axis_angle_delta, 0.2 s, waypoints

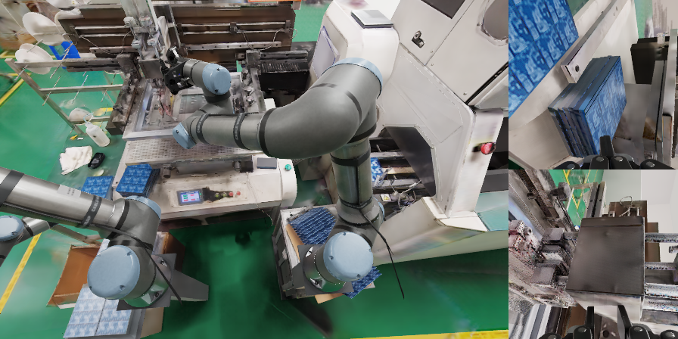R 666 222 583, 73 64 -25, 19 17 97, 24. L 351 648 159, 74 -51 -44, 37 -25 90, 0. Camera -92 -32 998, 55 -6 -83, -7 -100 2

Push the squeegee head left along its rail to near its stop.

right position: -0.3 2.4 0.0; rotation: -0.16 0.25 0.96 0.9; gripper: 2.4
left position: 0.0 -0.1 0.1; rotation: -0.35 0.51 -0.79 0.5
